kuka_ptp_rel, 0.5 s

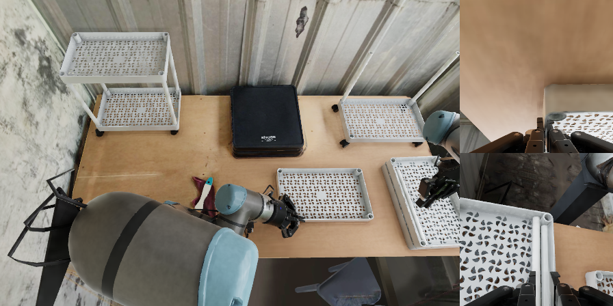R joints -111 -108 -105 -86 95 -26, 351 -550 93, -42 26 -87, -1 96 29, 20. L joints -114 -122 -131 6 47 -301, 330 -189 26, -2 -74 -67, 100 -3 0, 4. Camera 117 55 891, 47 -4 -88, -4 -100 2

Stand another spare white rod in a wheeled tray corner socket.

R: PTP_REL {A1 0.12, A2 -2.49, A3 -1.82, A4 4.24, A5 -0.18, A6 -0.31}
L: GRIP(0.0)
